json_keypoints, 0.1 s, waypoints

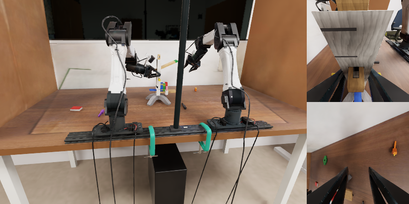R 544 -207 185, 55 35 -75, -8 -88 -47, 46. L 392 25 185, 1 -96 -27, -100 0 -1, 44. Camera -597 174 378, 93 -11 -36, -12 -99 0
{"right": {"points": [477.4, -249.8, 275.9, 546.6, -178.4, 201.0, 541.1, -236.6, 169.7]}, "left": {"points": [390.9, 141.1, 216.6, 359.7, 25.4, 184.2, 423.6, 25.5, 185.0]}}

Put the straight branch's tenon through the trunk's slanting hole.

{"right": {"points": [468.7, -256.9, 260.5, 546.0, -205.9, 177.2, 535.5, -267.8, 156.0]}, "left": {"points": [380.7, 138.0, 222.8, 357.0, 22.4, 188.6, 409.3, 23.4, 188.9]}}
